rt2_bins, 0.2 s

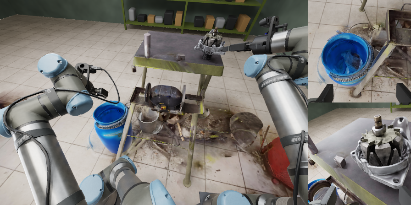R 567 -266 1037, 63 62 -47, 59 -77 -22, 88. L 374 365 835, 49 -2 -87, -1 -100 1, 88. Camera -96 37 1331, 68 5 -73, 9 -100 2

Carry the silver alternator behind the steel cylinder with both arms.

0 146 127 155 133 96 149 0 128 128 128 128 128 128 0
